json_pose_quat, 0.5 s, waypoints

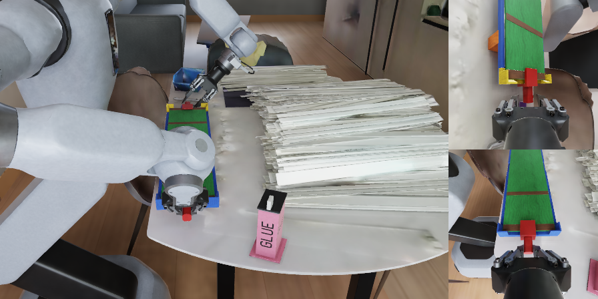R 271 -221 55, 0 57 -82, 100 1 0, 20. L 268 406 55, -69 -22 -69, -71 0 71, 42. Camera 300 -928 604, 7 87 -48, 100 -7 1
{"right": {"position": [0.271, -0.221, 0.055], "rotation": [0.214, -0.672, -0.676, -0.212], "gripper": 0.020}, "left": {"position": [0.268, 0.406, 0.055], "rotation": [0.340, 0.680, -0.618, -0.199], "gripper": 0.042}}

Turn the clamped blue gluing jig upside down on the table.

{"right": {"gripper": 0.005}, "left": {"position": [0.268, 0.407, 0.054], "rotation": [0.340, 0.681, -0.617, -0.200], "gripper": 0.006}}
